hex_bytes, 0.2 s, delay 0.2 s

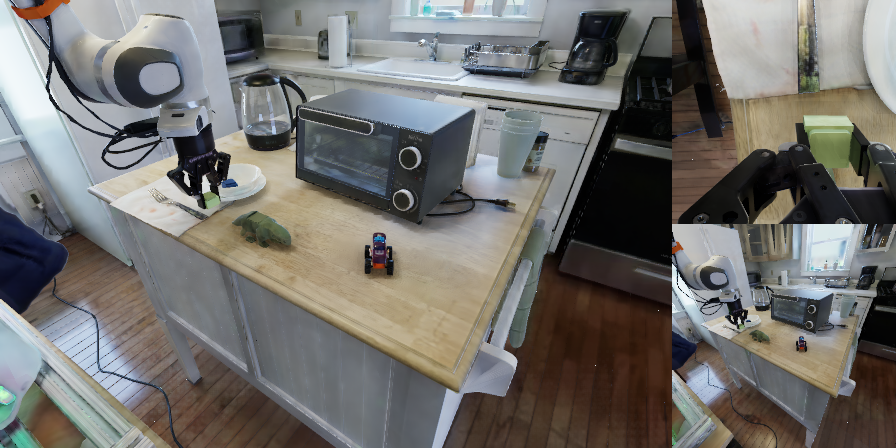R -287 374 667, -1 100 0, 61 1 79, 32. Camera 431, -1 55 83, 100 2 0

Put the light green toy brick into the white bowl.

7FB803800800800800FFE
